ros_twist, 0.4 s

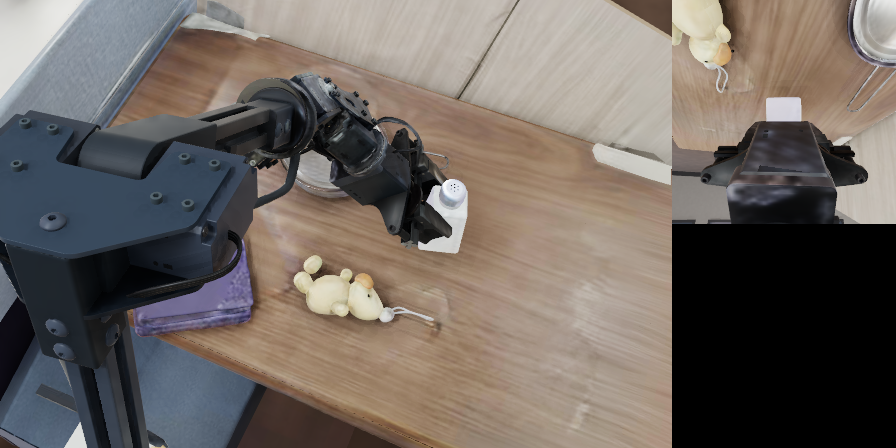R 334 -59 72, 19 -60 -78, 95 31 -1, 32. Camera -4 -120 617, 46 21 -86, 41 -91 0

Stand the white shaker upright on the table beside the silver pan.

twist: {linear: {x: 0.006, y: -0.009, z: -0.029}, angular: {x: -0.09, y: -0.04, z: 0.00}}
gripper: {position: 0.000}
